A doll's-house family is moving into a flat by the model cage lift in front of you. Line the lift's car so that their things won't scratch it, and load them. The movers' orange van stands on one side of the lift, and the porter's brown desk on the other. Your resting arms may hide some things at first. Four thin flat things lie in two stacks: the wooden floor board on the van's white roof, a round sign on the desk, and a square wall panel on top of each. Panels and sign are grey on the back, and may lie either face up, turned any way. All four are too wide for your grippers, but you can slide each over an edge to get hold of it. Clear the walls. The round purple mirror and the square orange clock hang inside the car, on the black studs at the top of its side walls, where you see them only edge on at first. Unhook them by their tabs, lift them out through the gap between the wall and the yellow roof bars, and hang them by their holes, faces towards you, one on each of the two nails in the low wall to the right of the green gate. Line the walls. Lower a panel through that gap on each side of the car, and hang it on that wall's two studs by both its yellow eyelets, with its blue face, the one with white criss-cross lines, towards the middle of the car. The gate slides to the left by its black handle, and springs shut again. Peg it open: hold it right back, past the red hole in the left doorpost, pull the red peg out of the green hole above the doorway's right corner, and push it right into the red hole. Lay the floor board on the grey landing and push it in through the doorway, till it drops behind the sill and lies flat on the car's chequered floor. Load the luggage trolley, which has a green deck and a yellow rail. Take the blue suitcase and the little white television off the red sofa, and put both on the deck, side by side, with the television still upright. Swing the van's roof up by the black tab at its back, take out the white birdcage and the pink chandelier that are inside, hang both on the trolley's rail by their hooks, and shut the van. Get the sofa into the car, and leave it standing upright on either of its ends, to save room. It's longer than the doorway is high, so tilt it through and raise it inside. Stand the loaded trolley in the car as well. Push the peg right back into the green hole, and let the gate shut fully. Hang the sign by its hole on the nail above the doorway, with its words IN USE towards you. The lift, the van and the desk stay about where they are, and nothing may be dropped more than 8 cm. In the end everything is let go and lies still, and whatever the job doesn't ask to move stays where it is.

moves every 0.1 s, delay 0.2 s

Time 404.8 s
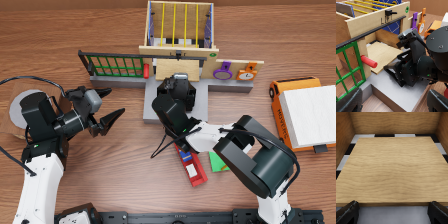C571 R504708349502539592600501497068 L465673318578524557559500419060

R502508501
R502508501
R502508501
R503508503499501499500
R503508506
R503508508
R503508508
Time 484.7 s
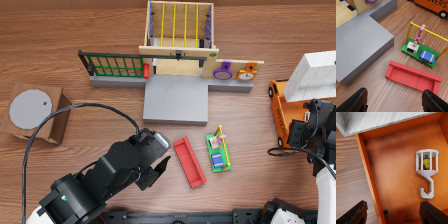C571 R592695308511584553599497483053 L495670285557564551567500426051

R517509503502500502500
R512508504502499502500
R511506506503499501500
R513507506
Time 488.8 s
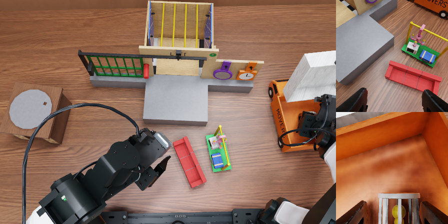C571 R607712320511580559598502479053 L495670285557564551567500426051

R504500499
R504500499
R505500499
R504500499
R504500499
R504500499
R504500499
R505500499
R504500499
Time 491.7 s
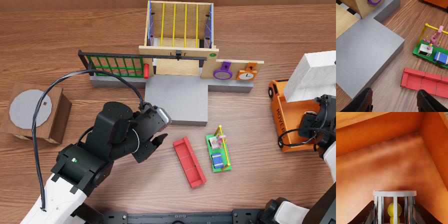C571 R608712319513581557598500478034 L494673300560568543557501418041

R501475499 L515489526507524498500
R504464504504500498490 L515492524506524498500
R505456506505499497490 L515492525506524498500
R500450502505502499504 L518496523506519498500
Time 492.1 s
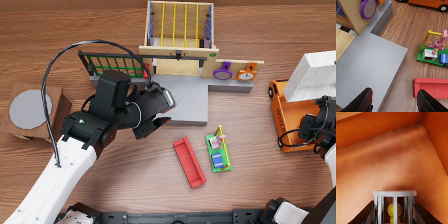C571 R606711316511584554597502478034 L497672311567567531539504408041

R495449499504504500500 L520502513505514498500
R487452493502508503490 L519502505504509497500
R482456491501510505490 L518501505503506497500
R480460491500512506504 L518502502501505497500
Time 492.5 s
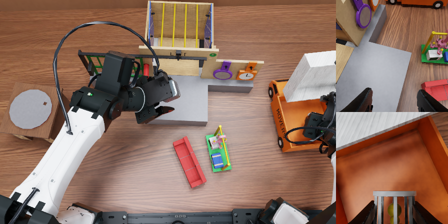C571 R604701314510585552597503476034 L500674317571567523526506404041

R480461490500514507500 L514502500500504498500
R479461489499515507490 L510500499500503498500
R480462489500515507490 L508499498500503498500
R480462489500516507504 L507499498500502498500
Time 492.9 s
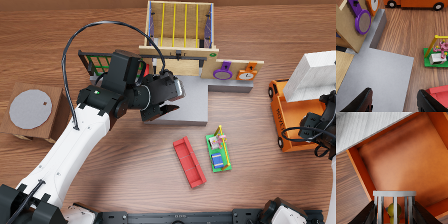C571 R594691307505589544593511466034 L503675319572565523523509403041

R479462487499516507500 L507499498499502498500
R479463488500516507490 L507500497499502498500
R478464489500517507490 L507500497499502498500
R474466489498518508504 L506500497499502499500
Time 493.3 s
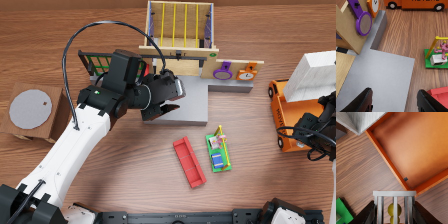C571 R586683302502593537588517455034 L503675319572565523523509403041

R478470492499516508500 L506501497498502499500
R474477501497518508490 L506500497498502499500
R468485507493519509490 L506500497498502499500
R476490508494516507504 L506500497498502499500
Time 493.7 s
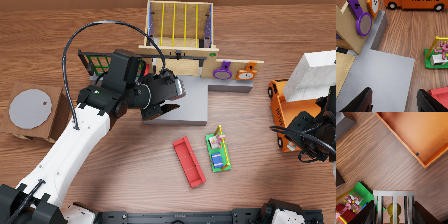C571 R575673296497595531578521442034 L504675319573565524523510403041

R480498515494517506500 L506500497498502499500
R479502520494515505490 L506500497499502499500
R473507526492514506490 L505499498
R471509528492514506504 L504499499
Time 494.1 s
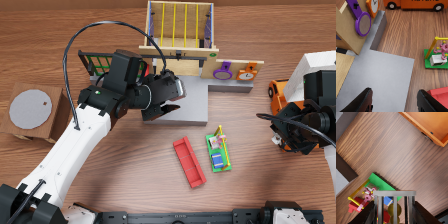C571 R566673299492597521569520430034 L504675319573565523522509403041

R470508529493514507500 L503498499
R468508529493514508490 L503498499
R476503521496511507490 L503498499
R473504519496510509504 L503498499
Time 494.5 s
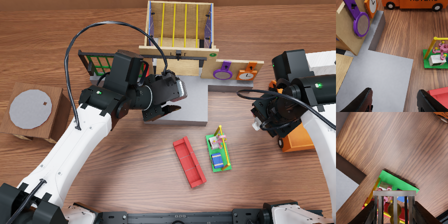C571 R557678307490599509559513421034 L504675319573565522522509403041

R468504519496511511500 L503498499
R462507521495511512490 L502499500
R459509518494511514490 L502499500
R456508516494512515490
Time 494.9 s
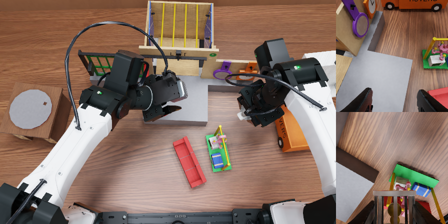C571 R548682313484599503550511414034 L505675319573565522521509403041

R458507513495511515504
R457507512494512516500
R458507511494512516490
R460507509493511515490
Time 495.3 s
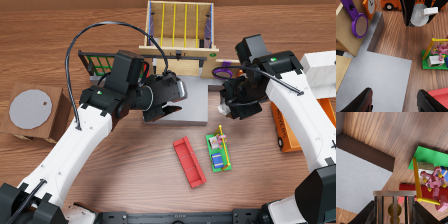C571 R536687318471596500539511409034 L505675318573565522521509403041

R471504504494508511490
R476504502494507510504
R478504503495506509500
R479506502494505508490
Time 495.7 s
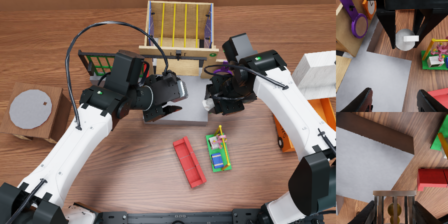C571 R526690321460592499529512405034 L505675318573565521521508403041

R481507499494504507490
R484506500495503506504
R486505499496503505500
R488506498496502504490
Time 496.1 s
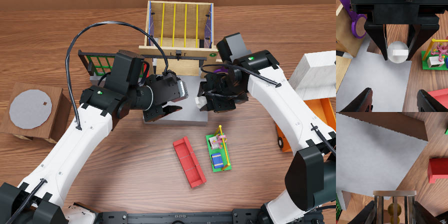C571 R521691323454589499523511403034 L505675318573564522521508403041

R489506498496502504490
R489507497495502504490
R491507497496502504504
R493506496496501503500
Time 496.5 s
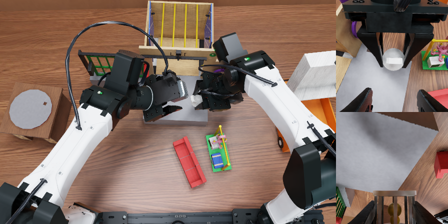C571 R517692324451587499520511403034 L505675318573564522521508403041

R495504495497500502490
R496504496497499501490
R497504496
R497503496498499501504
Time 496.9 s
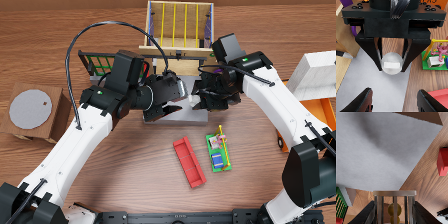C571 R516693324449586499518509402034 L505675318573564522521508403041

R497502497
R497502497498499501490
R497502496
R497502497
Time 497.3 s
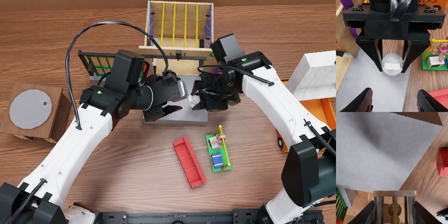C571 R516693324449586498518509402034 L505675318573564522521508403041

R497502497498499501504
R497502496
R497502496498499502490
R497501497
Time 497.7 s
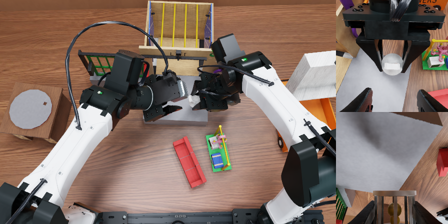C571 R516693324449586498518509402034 L505675318573564522521508403041

R497502496
R497502497499499501504
R498502497
R498502497499499501490
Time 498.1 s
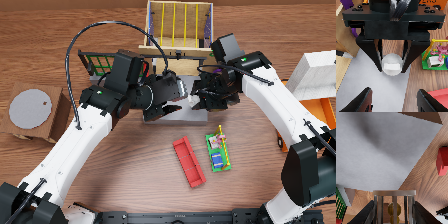C571 R516693324448586498518509402034 L505675318573564522521508403041

R498502497
R498502497
R498502497499499501504
R498502497
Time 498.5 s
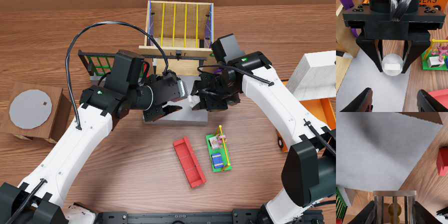C571 R516693324448586498518509402034 L505675318573564522521508403041

R498502497499499501490
R498501498
R498501498
R499501499500500500504
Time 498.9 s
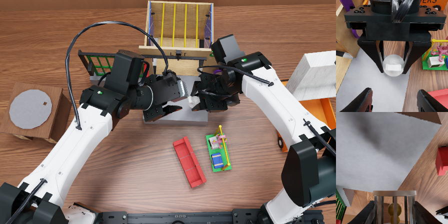C571 R515693323448585497518508402034 L505675318573564522521508403041

hold
R500500500500500500490
hold
hold
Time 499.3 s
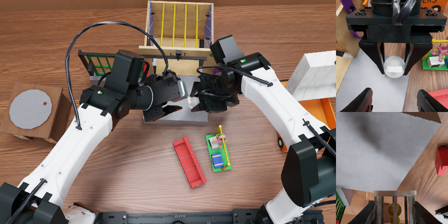C571 R515694323448585497519508402034 L505675318573564522521508403041

R500499500500500500504 L503502501500501499494
L506505502500501499494
R500499500500500500490 L508508502499502498500
L509510500
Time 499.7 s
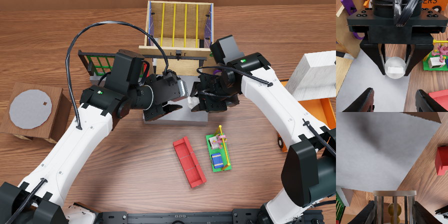C571 R515694323448585497519508402034 L506675319574564522521509403037

R500499500500500500504 L508511499498501499500
L508512498498501499500
R500499500500500500490 L507514497
L505516496496501499500
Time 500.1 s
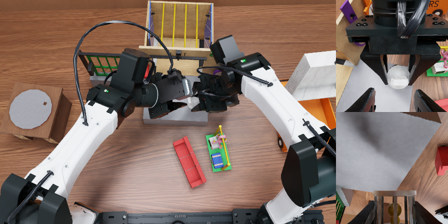C571 R515694323448585497519508402034 L509676321576562522519511403036

L504517495496501500500
R500499501500500500504 L503519494496501500500
L503520493495501501500
R500499501500500500490 L503520493495501501500
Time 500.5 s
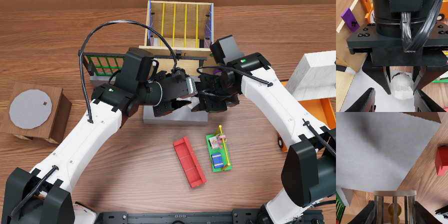C571 R515694323448585497519508402034 L512676322577559522519512403036

L501518493495500501500
L498516493496500501500
R500499501500500500504 L497515492495500501500
L497515492496500502500
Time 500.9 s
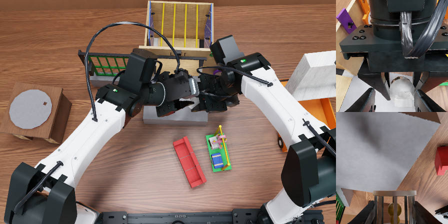C571 R515694323448585497519508402034 L514678323578559521518512402036

R499499502501500500490 L496515493496500502500
R499499502 L496515493496500502500
L496514493496500502500
R500499501500500500504 L496515493496500502500
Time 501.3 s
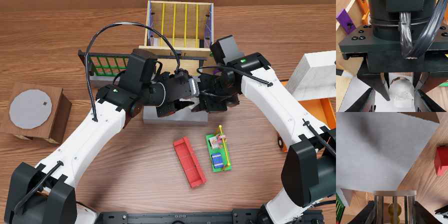C571 R515694323448585497519507402034 L514678322578559521518512402036

L496514493496500502500
R500499502500500500490 L496514493496500502500
R499499502 L496515493496500502500
R499499503501500500504 L496514493496500502500
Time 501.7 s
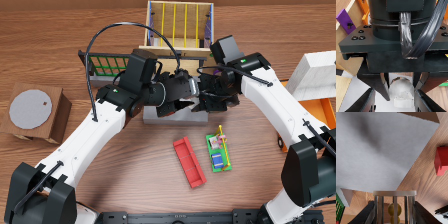C571 R515694323448585497519507402034 L514678322578559521518512402036

R499498503 L496514493496500502500
R499498502501500500490 L496515493496500502500
R499498502 L496514493496500502500
R499498502 L496514493496500502500
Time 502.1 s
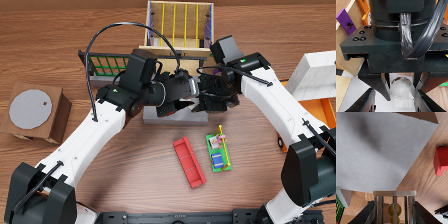C571 R515694323448585496519507402034 L514678322578559521518512402036

R500498502501500500504 L496514493496500502500
R499498502 L496514493496500502500
R499498502501500500490 L496515493496500502500
R499498502 L497512494496500501500
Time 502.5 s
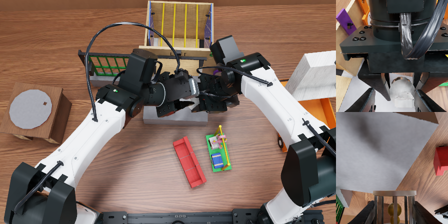C571 R515694323448585496519507402034 L514678322578559521518512402036

R500498502501500500504 L498507496
R500498502 L498505497
R500498502501500500490 L498505498
R500498502 L498505498
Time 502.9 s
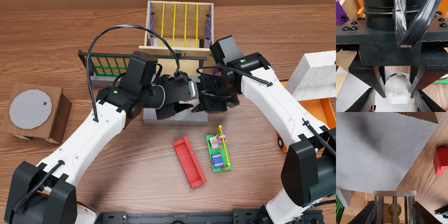C571 R515694323448585496519507402034 L513680321578560520517510402036

R500498502 L498505498
R500498502501500500504 L498505498
R500498502 L498505498
R500499502501500500490 L498504498
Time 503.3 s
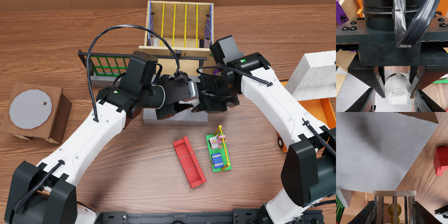C571 R515694323448585496519507402034 L513680321578560519517510402036

L499503499
hold
R500500501500500500504
hold
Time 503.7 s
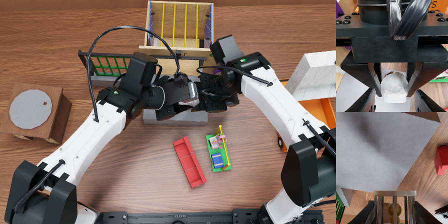C571 R515694323448585497519507402034 L513681321578560519517509402036

R500500501500500500490 L499501500500499500478
L499500500500499500478
L499499501500500500490
R500501501500500500504 L499499500500500500495
